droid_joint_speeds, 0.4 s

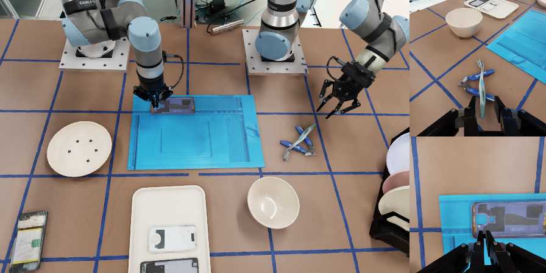R joints 112 -87 136 -139 -91 -159, 308 -114 48, 0 0 -100, -1 100 0, 7. L joints -29 -80 -143 -64 52 115, 382 447 108, 42 -49 -76, -74 -67 2, 32. Camera 853 -12 814, -48 7 -88, 4 100 7

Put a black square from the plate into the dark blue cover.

[0.00, 0.07, 0.03, -0.10, 0.00, 0.00, 1.00, 0.00, 0.00, 0.00, 0.00, 0.00, 0.00, 0.63]
